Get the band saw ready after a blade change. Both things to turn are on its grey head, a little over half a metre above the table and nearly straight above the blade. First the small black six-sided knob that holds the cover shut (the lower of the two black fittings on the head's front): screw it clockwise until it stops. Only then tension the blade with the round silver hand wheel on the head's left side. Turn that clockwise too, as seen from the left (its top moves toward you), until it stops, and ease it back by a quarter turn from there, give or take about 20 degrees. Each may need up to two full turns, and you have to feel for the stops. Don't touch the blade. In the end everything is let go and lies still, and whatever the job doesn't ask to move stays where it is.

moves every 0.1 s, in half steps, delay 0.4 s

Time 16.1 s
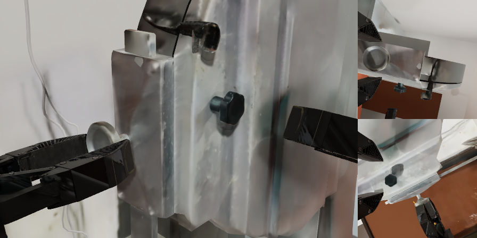C521 R523535339429501570437455437056e642559337 L484543349571500571569479431056e455589242

L500500497498500499488
L500500497498500499488
hold
L501506498511502511490
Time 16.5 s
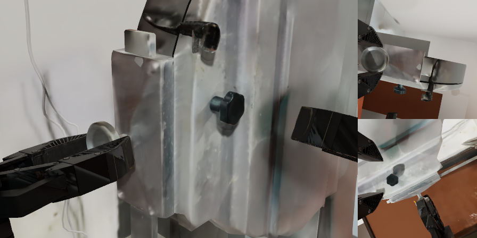C521 R524534339429500570437455437056e642559337 L484543349571500571569480431044e455588242

L501510498521502525490
L501510498539502541490
L504510498555502556490
L504510498563502562490
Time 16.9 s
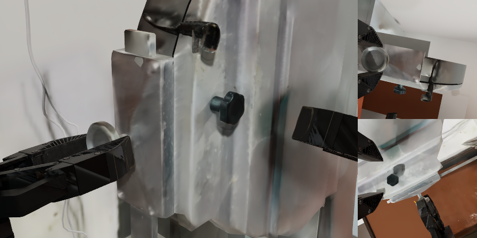C521 R524534339429500570437455437056e642559337 L484543349571500571570485430044e454589241

L504508498566504565490
L505504497566504565490
L505502497564504564490
L508500496566504565490
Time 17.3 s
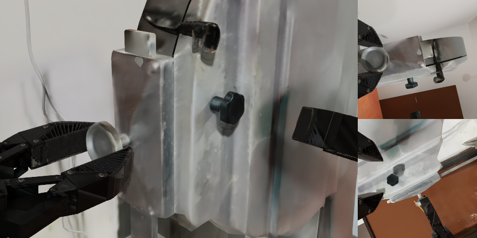C521 R524534339429500570437455437056e642559337 L484543350570500571566539435044e453594239

L509498495566504568490
L508498493565502567490e523454539
L509496492563502565490e529430541
L506498489552502557490
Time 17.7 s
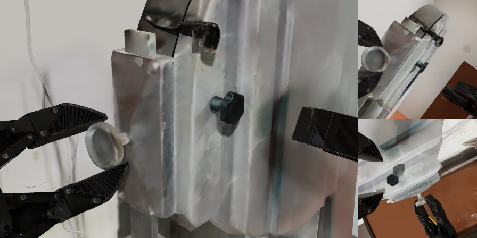C521 R524534339429500570437455437056e642559337 L484542350570498571527593475044e456595243

L503498490541502548490
L500502490533502539490
L497504490528500532490
L499506492525500530490
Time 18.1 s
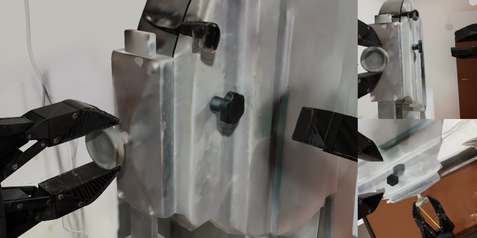C521 R524534339429500570437455437056e642559337 L484542350570499571489598513044e461586249

L500512490525502533490
L503514490533502542490e460506448
L506514489543502549490e453522440
L505520491554502561490
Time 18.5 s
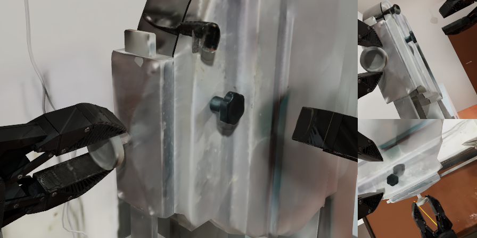C521 R524534339429500570437455437056e642559337 L484542350570499571466587535044e464574250

L506520492562504567490
L505520494563504568490
L505520497562502567490
L505520497563502565490
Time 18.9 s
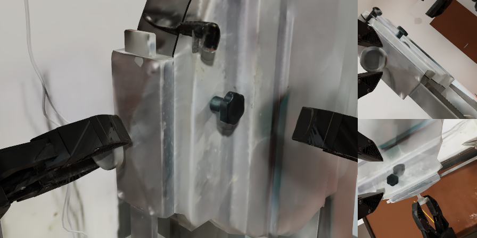C521 R524534339429500570437455437056e642559337 L484542349570499571440553560044e457576241

L504518498563502565490
L504516501563502565490e491526485
L504514501563502565490e497520498
L503512502565500567490
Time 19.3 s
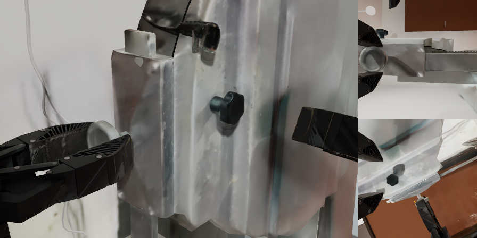C521 R524534339429500570437455437056e642559337 L484542349570499571430483569044e452584234

L502510501565502567490
L502506501560502563490
L502504501558500559490
L500506500544500545490
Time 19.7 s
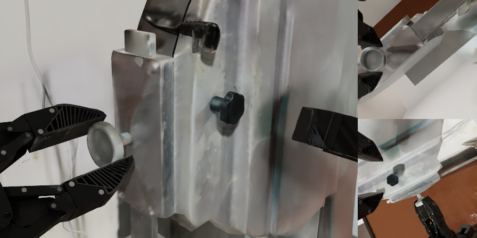C521 R524534339429500570437455437056e642559337 L484542349571499571455422544044e451589234

L497508500528500530490
L497506500513500516490
L497506500
L500506500
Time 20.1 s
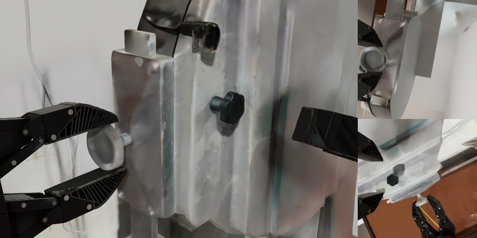C521 R524534339429500570437455437056e642559337 L484542349571499571493400506044e454590240

L500508500
L499506502
L499506502
L498506499
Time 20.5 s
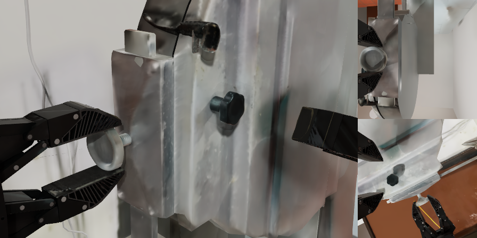C521 R524534339429500570437455437056e642559337 L484542349571499570499400499044e455589243

L498506499
L499506502499500502516
L499506502497500500516
L498508499487498490521
L500508497476498481513
L500508497459500465508
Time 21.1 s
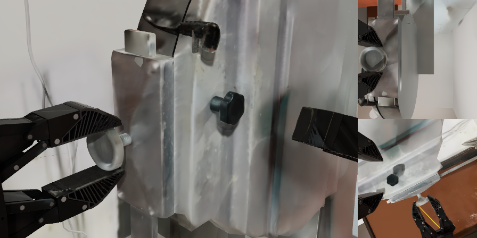C521 R524534339429500570437455437056e642559337 L484542349571499570499400499046e455589242

L503504500446500449500
L504502498434500438500
L504498498426500429500
L505494497425500428500
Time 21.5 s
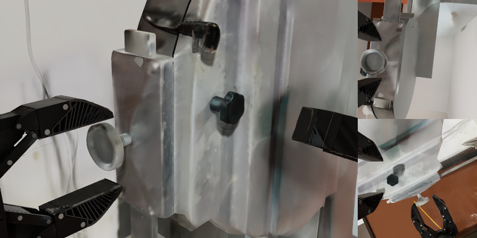C521 R524534339429500570437455437056e642559337 L484542349571501571478405523066e453589237

L505490497426500426500
L502490497426500426500
L503490500427500427500e516442512
L502490501427500427500e524440524
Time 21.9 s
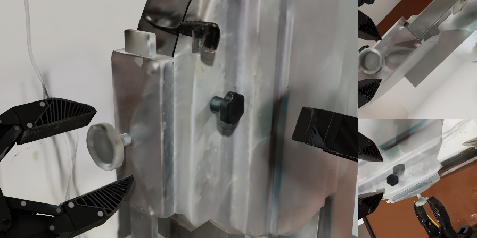C521 R524534339429500570437455437056e642559337 L485543349571501570441446561067e451587233

L496496505425500428500
L496496505429500431500
L495496506436500436500
L495496503451500449500
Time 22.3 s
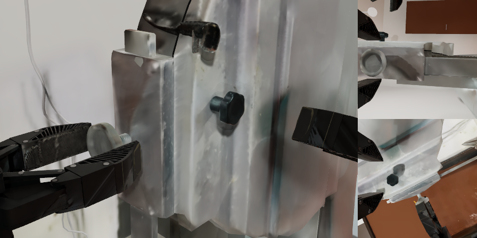C521 R524534339429500570437455437056e642559337 L485542349572500570432523570067e454578236

L496498502464500461500e526486531
L496502499471500469500e517498524
L493516502470498476500e519508528
L493520502472498478500e547508560
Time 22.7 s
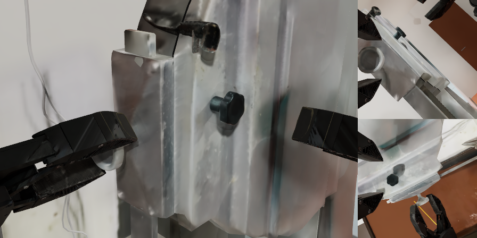C521 R524534339429500570437455437056e642559337 L485542349572499569460581543067e462570246

L495524503470498476500
L493510509462504470500
L492508504470506476500e518544535
L501514496481508485500e525524533
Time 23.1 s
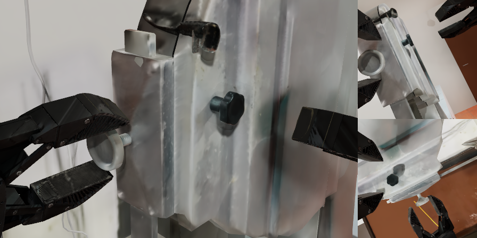C521 R524534339429500570437455437056e642559337 L485543348572500569476594525067e467571252

L504496495496506489500e526510525
L498492493501502493500e521500519
L498492493502500494500e525488517
Le523486516
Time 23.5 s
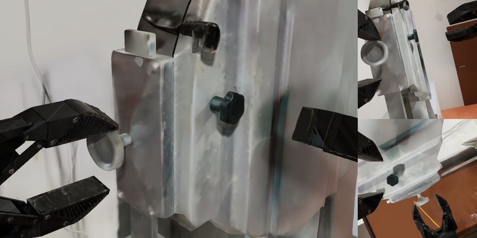C521 R524534339429500570437455437056e642559337 L484545350573504568484598511067e470575258

Le520490516
Le520492516
Le520492516
Le520492516
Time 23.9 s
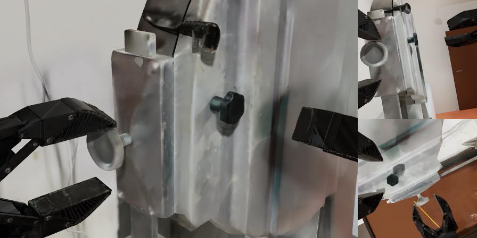C521 R524534339429500570437455437056e642559337 L484544349574502567487599511068e471576259

Le520492516
Le520492516
L500496500509498507500
L503492500519496515500
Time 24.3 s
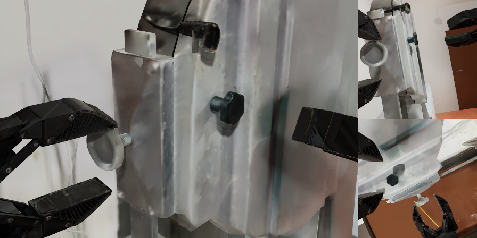C521 R524534339429500570437455437056e642559337 L484544349574502567487598511068e471576259

L497490498525494523494
L497490498532492528494
L495488493529492525488
L495490493525494520491e453528453
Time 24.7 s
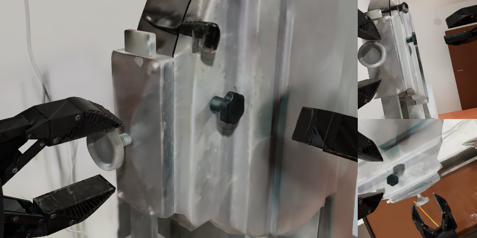C521 R524534339429500570437455437056e642559337 L485544350573501569482597518068e469576257

L498500496514498511471e470512466
L494514501501496508474
L498504503499498502482
L498500499500500500489
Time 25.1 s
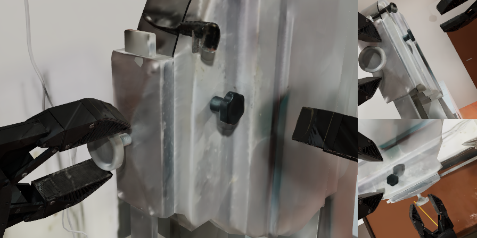C521 R524534339429500570437455437056e642559337 L485540349570497572466587537057e463577250

L497500500500500500488
L497500500500500500488
hold
hold
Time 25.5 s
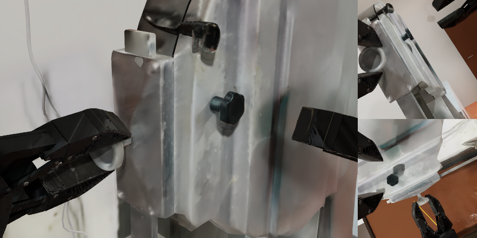C521 R524534339429500570437455437056e642559337 L485542349569499572463585536044e460577247

L498496496510500510490
L501492493521500522490
L502496491537498540490e474504462
L503502492549500554490
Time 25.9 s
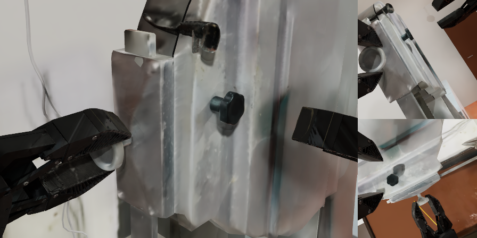C521 R524534339429500570437455437056e642559337 L485542349569499572463585537044e460577247

L505506494557500563490
L504508495562500567490
L505508497562502567490
L505508497562502567490
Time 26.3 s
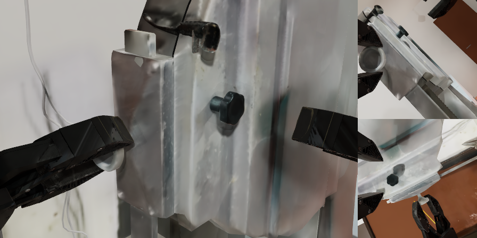C521 R524534339429500570437455437056e642559337 L484542349569499573439553558044e456579241

L505506497562500567490e482528468
L504506498562500564490e489524476
L504506498560502566490
L500500500500500500490
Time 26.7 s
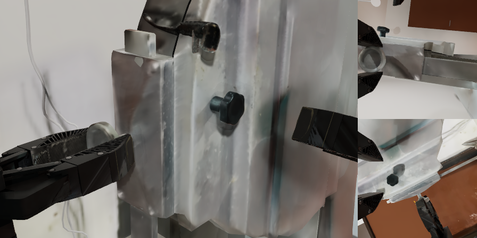C521 R524534339429500570437455437056e642559337 L484542350569499573427495568044e452585235

L500500500500500500490
L500500500518498522490
L501500498508500506490
hold
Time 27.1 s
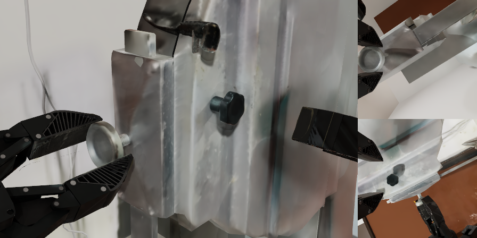C521 R524534339429500570437455437056e642559337 L484543350569498573433457561044e450589232

hold
hold
L502496497507502508490
L504494495513502516490
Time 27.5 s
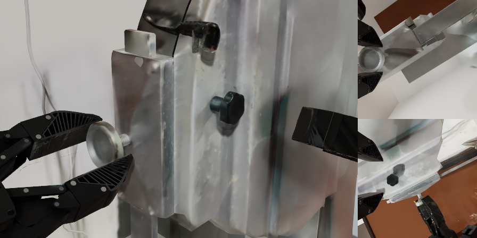C521 R524534339429500570437455437056e642559337 L484543350568498573437447557044e450590232

L504496495516502518490
L504496495516502518490
L504496495510502510490
L505498497
L505498497
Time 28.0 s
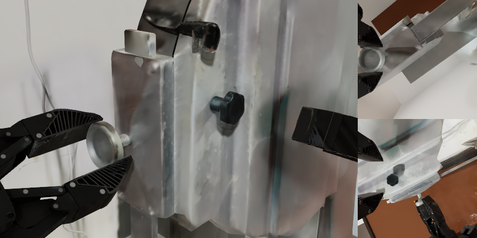C521 R524534339429500570437455437056e642559337 L484543350568499573442438553044e450590232

L505498497
L505496497
L505496497
L505498497
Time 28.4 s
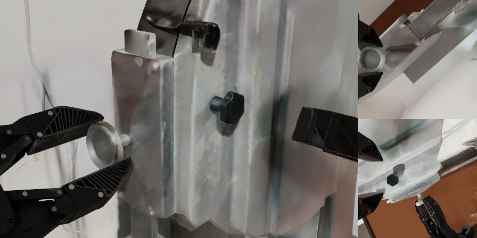C521 R524534339429500570437455437056e642559337 L484542350568499573444435552044e450590232

L505498497
L505496497491502493490
L507496495479502481490
L507494495463502463490
L507492495450502447490
L507490495443502440490
L507490495440504437490
L507490498440504434490
L506488499440504434490
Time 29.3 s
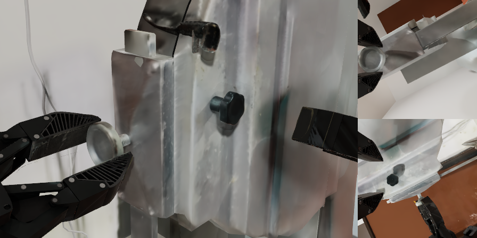C521 R524534339429500570437455437056e642559337 L484543349569499573431467565044e451587232

L503490500443502437490e525458530
L502492501446500439490e523464529
L500496503459500458490
L499496502474500472490
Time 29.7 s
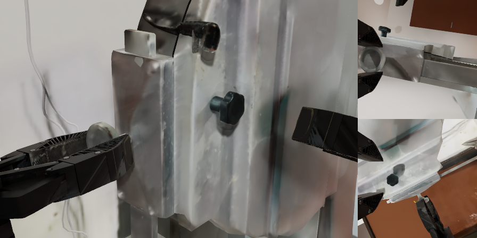C521 R524534339429500570437455437056e642559337 L484543349569499572435542563044e454580237

L499496502488500486490
hold
hold
hold
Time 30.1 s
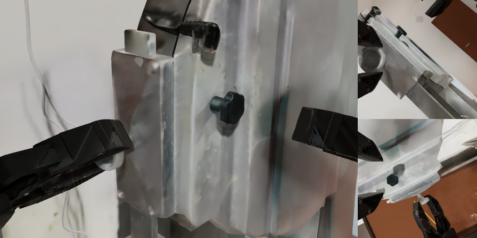C521 R524534339429500570437455437056e642559337 L484543349569499573451573548044e457576241

hold
L499498502500500500515
L499498502500500500515
L493500492500500500518
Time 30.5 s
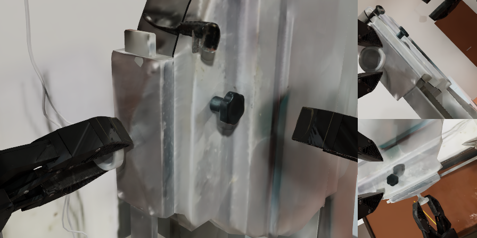C521 R524534339429500570437455437056e642559337 L484542349569499572452574547044e457575242

L488502486499500502511
L469502468500500500512
L456502455500500500508
L450504450500498500507e484484456
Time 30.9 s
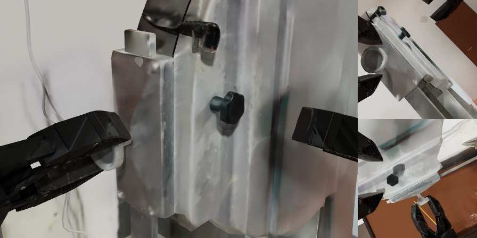C521 R524534339429500570437455437056e642559337 L484542349569498572452574547057e457575241

L452500452e486480456
L463508466
L478506480
L490504490
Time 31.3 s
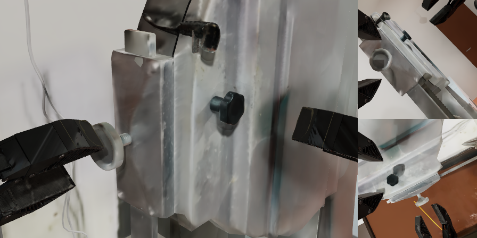C521 R524534339429500570437455437056e642559337 L477541341569497572453574548069e455574237

L495502496
hold
hold
L498504499
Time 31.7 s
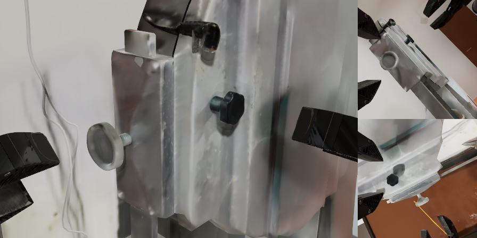C521 R524534339429500570437455437056e642559337 L472542336569498573452574548071e453573232

L498504499
hold
hold
hold
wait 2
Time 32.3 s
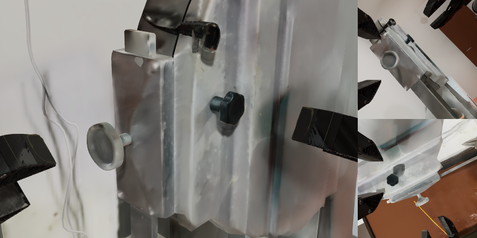C521 R524534339429500570437455437056e642559337 L472542336569498573452574547071e453573232

hold
hold
hold
hold
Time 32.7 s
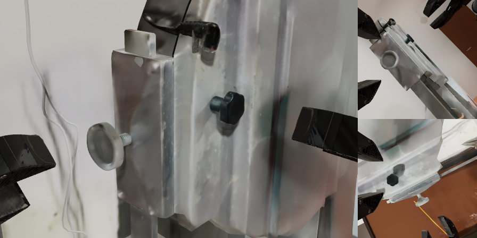C521 R524534339429500570437455437056e642559337 L472542336569498573452574547071e453573232

hold
hold
hold
hold
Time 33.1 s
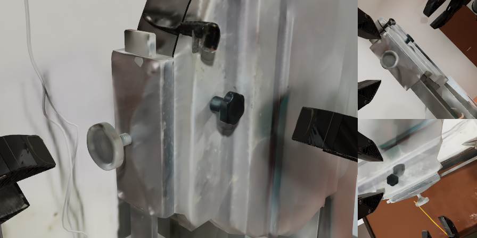C521 R524534339429500570437455437056e642559337 L471542336569498573452574547071e453573232

done
